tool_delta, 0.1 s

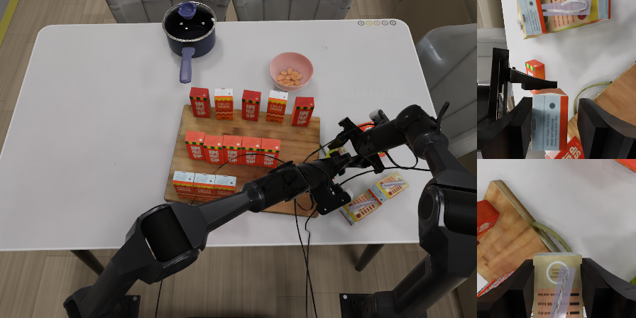R 259 789 387, -44 89 13, 61 40 -68, 43. L 226 763 335, 60 68 42, -69 71 -17, 45. Camera 863, 0 90 43, 100 0 0

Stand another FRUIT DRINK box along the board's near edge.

R500500499500500500494 L497493498501499499488
